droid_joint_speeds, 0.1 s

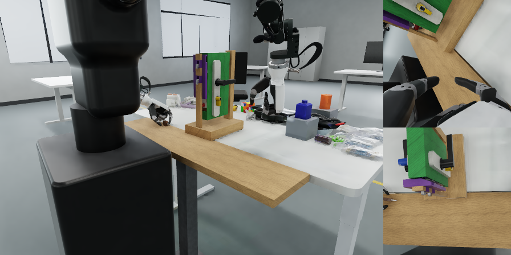R joints 102 -32 -60 75 30 15 -19, 405 -235 167, -18 77 -61, 57 -42 -70, 22, tips -3 115 203, -4 157 209, -13 120 143, -34 125 145, -52 130 146. L joints -53 39 41 -78 38 41 -20, 318 230 16, -4 -66 -75, 100 -3 -2, 37, tips 10 106 207, 12 164 212, 20 120 144, 41 126 145, 59 131 145. Camera -231 -769 348, 55 78 -30, 81 -58 -1

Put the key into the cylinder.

[0.00, 0.00, 0.00, 0.00, 0.00, 0.00, 0.00, 0.75, 0.000, 0.000, 0.000, 0.000, 0.000, 0.000, 0.000, 0.000, 0.000, 0.000, 0.000, 0.000, 0.000, 0.000, 0.000, 0.01, 0.01, -0.02, -0.02, 0.01, 0.04, 0.01, 1.00, 0.000, 0.000, 0.000, 0.000, 0.000, 0.000, 0.000, 0.000, 0.000, 0.000, 0.000, 0.000, 0.000, 0.000, 0.000]
